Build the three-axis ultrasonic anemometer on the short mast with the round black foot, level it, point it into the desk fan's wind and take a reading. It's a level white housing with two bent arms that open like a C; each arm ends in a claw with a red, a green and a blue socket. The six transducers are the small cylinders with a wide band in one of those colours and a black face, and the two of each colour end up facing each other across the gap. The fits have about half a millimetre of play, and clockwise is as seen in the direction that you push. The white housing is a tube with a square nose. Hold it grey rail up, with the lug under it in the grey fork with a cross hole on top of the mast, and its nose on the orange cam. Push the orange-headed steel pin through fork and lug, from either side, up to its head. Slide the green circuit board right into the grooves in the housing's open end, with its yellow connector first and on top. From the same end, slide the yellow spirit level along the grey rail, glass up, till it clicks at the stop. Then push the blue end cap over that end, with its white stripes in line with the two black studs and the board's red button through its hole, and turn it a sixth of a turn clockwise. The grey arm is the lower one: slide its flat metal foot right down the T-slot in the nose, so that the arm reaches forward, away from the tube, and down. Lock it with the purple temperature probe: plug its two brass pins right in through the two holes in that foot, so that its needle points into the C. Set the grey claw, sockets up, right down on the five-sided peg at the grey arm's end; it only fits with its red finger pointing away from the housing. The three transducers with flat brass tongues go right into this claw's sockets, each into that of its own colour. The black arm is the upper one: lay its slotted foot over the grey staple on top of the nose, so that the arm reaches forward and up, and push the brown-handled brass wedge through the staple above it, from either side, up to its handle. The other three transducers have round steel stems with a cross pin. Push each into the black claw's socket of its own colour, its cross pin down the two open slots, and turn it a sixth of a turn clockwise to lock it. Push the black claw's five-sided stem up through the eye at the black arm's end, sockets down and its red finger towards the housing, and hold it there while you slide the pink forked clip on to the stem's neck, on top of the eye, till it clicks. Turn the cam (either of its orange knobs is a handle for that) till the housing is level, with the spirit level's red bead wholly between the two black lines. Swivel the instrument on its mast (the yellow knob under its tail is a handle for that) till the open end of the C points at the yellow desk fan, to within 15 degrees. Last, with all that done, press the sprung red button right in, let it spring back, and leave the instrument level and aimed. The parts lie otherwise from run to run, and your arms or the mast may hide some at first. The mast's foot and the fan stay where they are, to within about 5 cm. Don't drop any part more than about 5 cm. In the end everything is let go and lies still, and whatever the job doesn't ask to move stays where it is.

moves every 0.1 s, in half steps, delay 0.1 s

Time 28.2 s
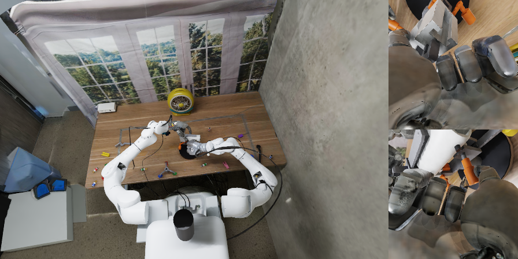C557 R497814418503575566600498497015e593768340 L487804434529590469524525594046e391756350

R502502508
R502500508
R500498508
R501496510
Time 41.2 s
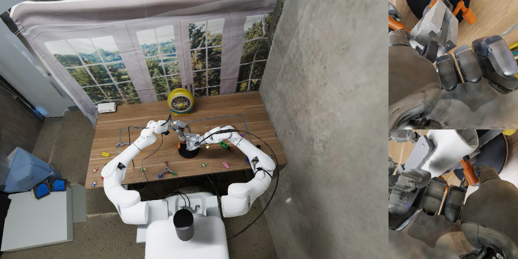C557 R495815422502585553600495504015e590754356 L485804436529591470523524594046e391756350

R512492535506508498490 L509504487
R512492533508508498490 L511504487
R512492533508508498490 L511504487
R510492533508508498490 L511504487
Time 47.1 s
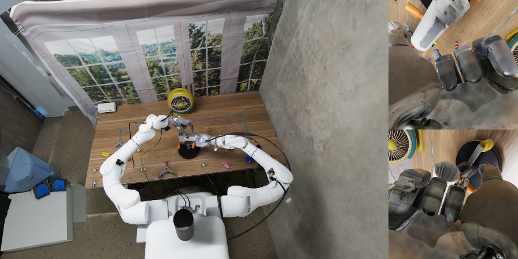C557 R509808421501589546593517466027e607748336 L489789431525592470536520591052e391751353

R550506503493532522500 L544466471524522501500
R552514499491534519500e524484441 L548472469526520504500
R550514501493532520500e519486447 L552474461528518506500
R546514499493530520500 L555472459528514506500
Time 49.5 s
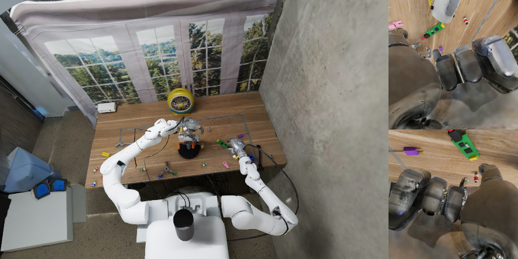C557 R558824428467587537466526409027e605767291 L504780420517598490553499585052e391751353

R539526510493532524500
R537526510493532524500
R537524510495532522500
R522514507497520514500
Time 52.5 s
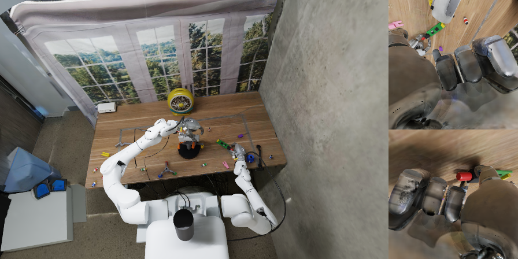C557 R565848435457579543431503427015e589786294 L504780420517598490553499585052e391751353

R502492500
R502482498
R500458500
R506438502
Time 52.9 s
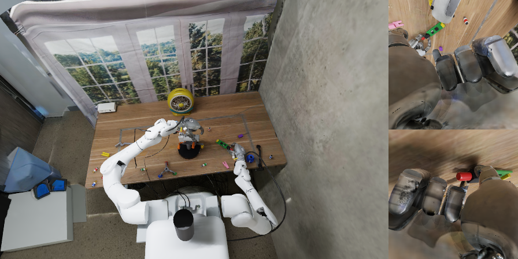C557 R564847434457580542432502427015e589786294 L504780420517598490553499585052e391751353

R508452504
R508478502
R506496498
R506496500
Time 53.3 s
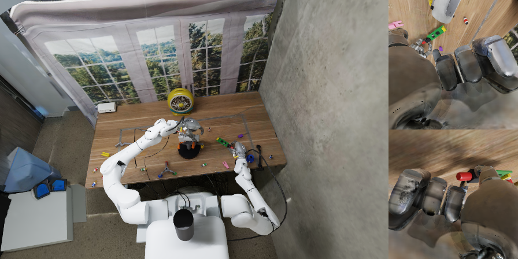C557 R564840434457579543432502427015e591784293 L504780420517598490553499585052e391751353

R506496502
R504498502
hold
hold
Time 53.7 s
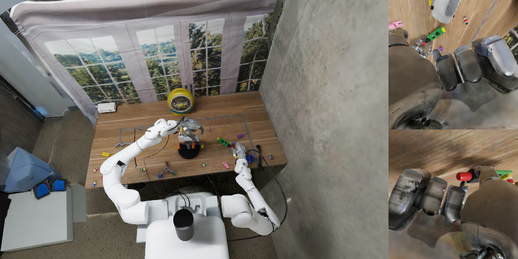C557 R565840434457579543431502427015e592784293 L504780420517598490553499585052e390750353

hold
R488472495502490500490 L482486497506510504500
R474446492502480502490 L462474494510520507500
R476438493504478502490 L456468497512520505500
R480436493504478502490 L456470499512520505500
R481434489502476500490 L460472496514522507500
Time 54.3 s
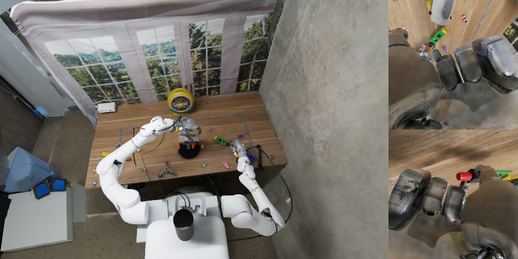C557 R560831433450578538441502419015e596779292 L498776419513599494564496577052e387747352

R487442491502480498490 L466474498512518507500
R484442493502478498490 L472476498514518507500
R477440491500474500490 L472478496515522509500
R482444495502478498490 L478482497514518507500
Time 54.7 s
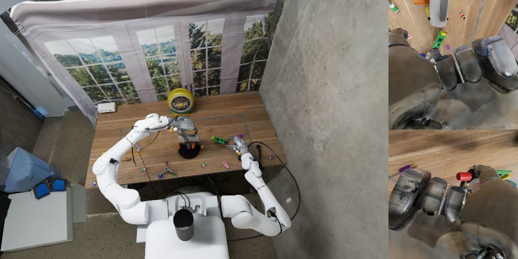C557 R556820431444578530455502411015e601773292 L492772417508600502574493566052e385743352

R478446497502480496490 L482484499514516507500
R464446494500476496490 L484486495515520509500
R466448496502478496490 L490486495513518509500
R462448500504480496490 L496490498513516509500
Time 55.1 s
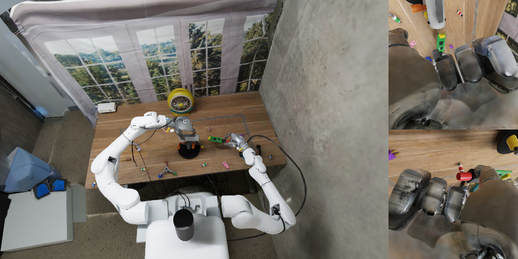C557 R550809429442578521470502405015e605768295 L488769416503599511583491556052e384740353

R452450499502478496490 L500494496515518509500
R448450499502478496490 L502496494513518509500
R452472505502488496490 L508498493515520511500
R450498505 L514500493519522513500
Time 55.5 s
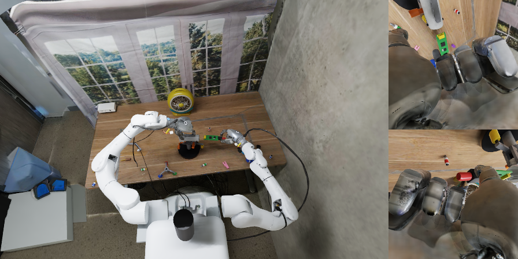C557 R542800429441580514483505402015e607765300 L487769416499598520589492545052e386737355

R462508500 L514498493513516509500
R480506497 L522502493515516509500
R494504500 L526510494519518513500
R496504500 L527508488513516509500
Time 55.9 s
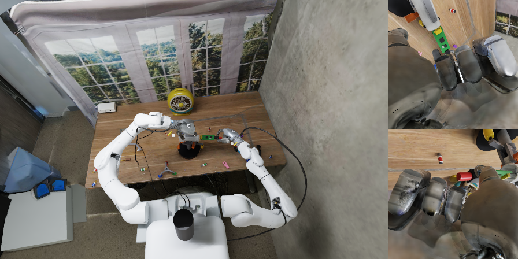C557 R537800430441580514484505401015e607765303 L490770416494594532594495533052e388736357

R496504500 L523504491510512507500
R496504498 L518506495508508504500
R498504498 L520506493508508504500
L518506493506508504500
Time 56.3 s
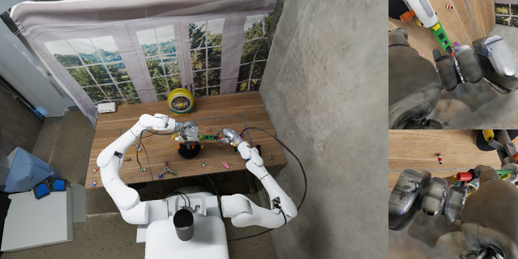C557 R537800430442580514484505401015e607765303 L494771415492592540596497526052e391736359

L518506493506508504500
L518506495508506504500
L516506497506506504500
L510504495502506502500
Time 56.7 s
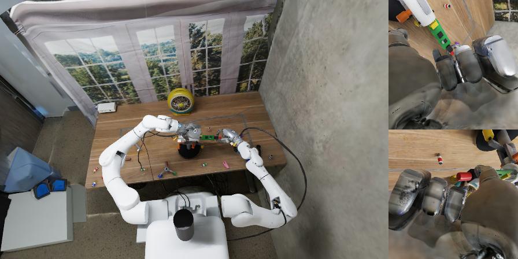C557 R537800430442580514484505401015e607765303 L496772414491589544597499522052e393737361

L504502496
hold
hold
R496500494496502500490
R495502490494502502490
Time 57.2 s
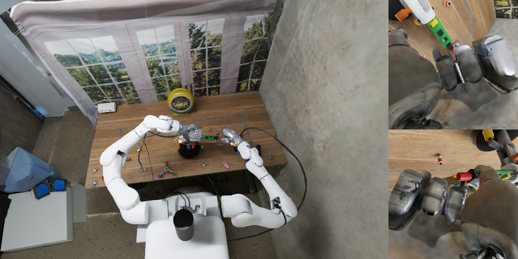C557 R537800430442580513483504401015e607765303 L497773414491589544598499521052e394737361

R493500490
R496498498
R496496502
R496496502
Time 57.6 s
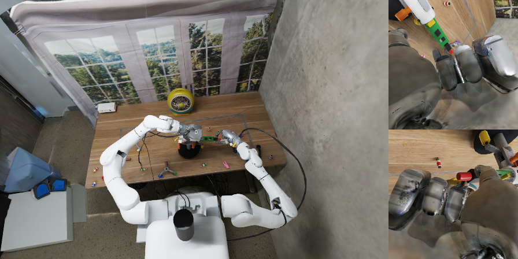C557 R536801428441580512483502401015e607765302 L497773414491589544598499521052e394737361

R496496500
hold
hold
hold
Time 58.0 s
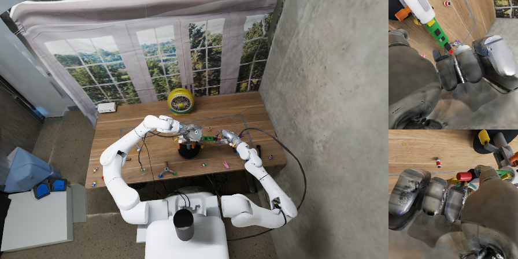C557 R535801428441580512483502401015e607765303 L497773414491589545598499520052e394737361

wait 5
R498498502498502500490
R496496504
R492498502
R494502500
R494504498
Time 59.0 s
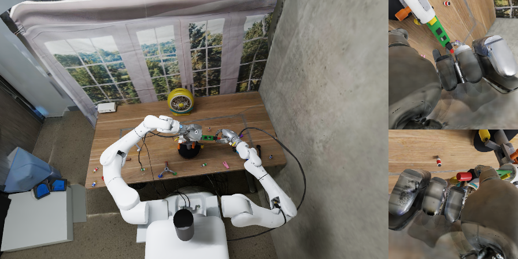C557 R535800429441580512482502402015e607765303 L497773414491589545598499520052e394737361

R492504498
R490504497
R490504497
R488504495
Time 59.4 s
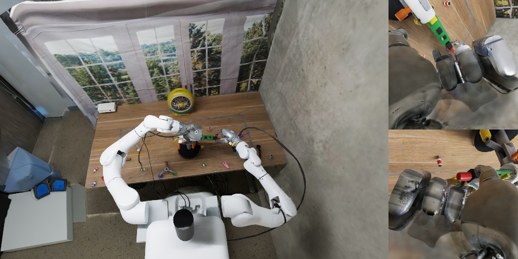C557 R535800429442580512481501402015e607765304 L497773414491589545598499520052e394737361

R500500500500500500490
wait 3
R500500498
R502500498
R502500496496498500490
R500500492494496498490
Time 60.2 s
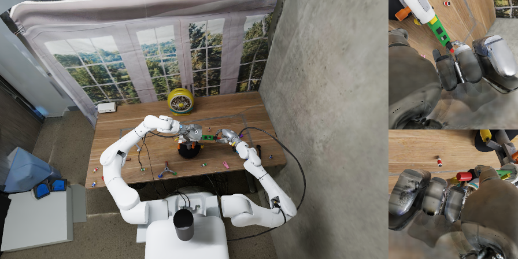C557 R535801429441580512481501402015e607765304 L497773414491589545598499520052e394737361

R498500496
R498496502
R500498504
hold
